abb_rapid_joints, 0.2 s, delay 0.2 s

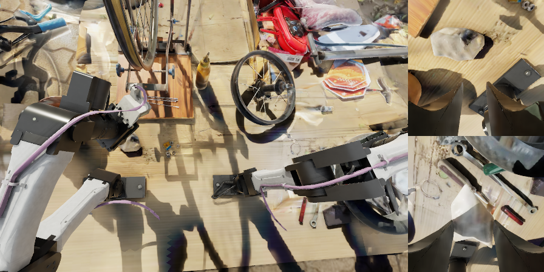R joints -76 95 92 -70 4 -7, 66 -555 158, 1 -31 -95, -94 -34 10, 48. L joints -17 54 60 -77 10 31, 142 174 150, 25 -26 -93, -76 -65 -2, 28. Camera -6 0 712, 26 -13 -96, -3 -99 12
T_ROB_R: MoveAbsJ [-75.7,95.0,92.5,-69.7,3.8,-7.2], vmax, fine, tool0;
T_ROB_R: g_MoveTo 47.7;
T_ROB_L: MoveAbsJ [-16.8,54.3,60.4,-77.5,10.5,31.1], vmax, fine, tool0;
T_ROB_L: g_MoveTo 28.0;

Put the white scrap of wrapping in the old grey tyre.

T_ROB_R: MoveAbsJ [-85.0,122.8,123.3,-70.7,-3.2,-12.6], vmax, fine, tool0;
T_ROB_R: g_MoveTo 34.0;
T_ROB_L: MoveAbsJ [-53.2,66.7,46.8,-57.8,0.6,3.4], vmax, fine, tool0;
T_ROB_L: g_MoveTo 28.1;
